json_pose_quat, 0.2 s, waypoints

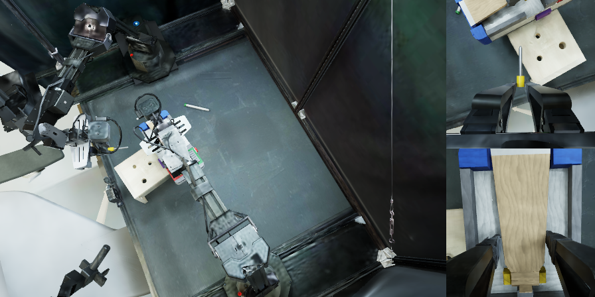R -66 61 171, -8 40 -91, 99 16 -1, 39. L -237 87 210, 39 -13 -91, -31 -95 0, 10. Camera -40 -298 1037, 13 27 -95, 90 -44 0
{"right": {"position": [-0.066, 0.061, 0.171], "rotation": [0.164, -0.635, -0.743, -0.131], "gripper": 0.039}, "left": {"position": [-0.237, 0.087, 0.210], "rotation": [0.033, 0.965, -0.155, 0.209], "gripper": 0.010}}

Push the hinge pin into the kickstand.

{"right": {"position": [-0.065, 0.062, 0.170], "rotation": [0.165, -0.636, -0.740, -0.139], "gripper": 0.000}, "left": {"position": [-0.236, 0.091, 0.208], "rotation": [0.031, 0.965, -0.141, 0.218], "gripper": 0.000}}
